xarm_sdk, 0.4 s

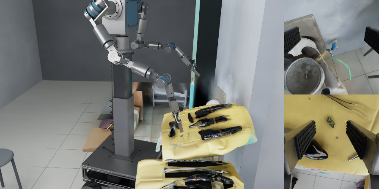R 553 -370 38, 28 7 -96, 49 -87 8, 48. L 563 396 201, 73 1 -68, -1 -100 -3, 92. Base. Camera 837 -1892 834, -32 88 -34, 94 34 0
right.set_servo_cartesian([553.2, -370.4, 38.4, 175.2, -15.9, 30.7])
right.set_gripper_position(437)
left.set_servo_cartesian([563.4, 395.9, 201.2, -177.8, -46.8, -1.9])
left.set_gripper_position(841)
base.move(0.0, 0.0, 0.0)

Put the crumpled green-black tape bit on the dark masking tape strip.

right.set_servo_cartesian([555.2, -371.5, 29.8, 172.4, -14.3, 43.5])
right.set_gripper_position(267)
left.set_servo_cartesian([563.3, 396.1, 201.1, -177.9, -46.8, -1.9])
